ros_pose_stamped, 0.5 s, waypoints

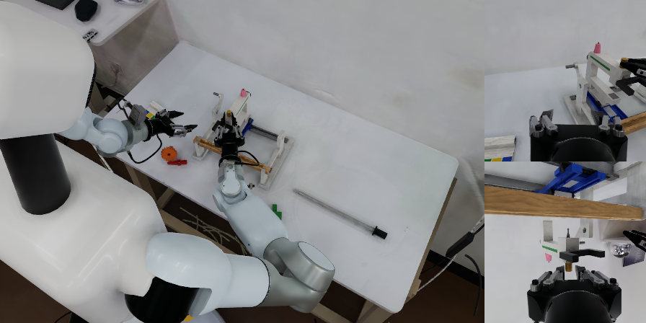R 579 66 181, 83 56 1, -56 83 0, 22. L 536 198 119, 83 -24 -50, -27 -96 0, 72. Camera -99 -422 1183, 46 30 -84, 52 -85 -2
right_pose: {position: {x: 0.5792, y: 0.0659, z: 0.1813}, orientation: {x: -0.208, y: 0.673, z: 0.209, w: 0.678}}
right_gripper: {position: 0.0224}
left_pose: {position: {x: 0.5359, y: 0.1985, z: 0.1190}, orientation: {x: 0.859, y: -0.118, z: 0.494, w: 0.069}}
left_gripper: {position: 0.0723}

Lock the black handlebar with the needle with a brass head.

right_pose: {position: {x: 0.5580, y: 0.0498, z: 0.1790}, orientation: {x: -0.209, y: 0.674, z: 0.209, w: 0.677}}
right_gripper: {position: 0.0231}
left_pose: {position: {x: 0.5359, y: 0.1985, z: 0.1190}, orientation: {x: 0.858, y: -0.118, z: 0.494, w: 0.069}}
left_gripper: {position: 0.0716}
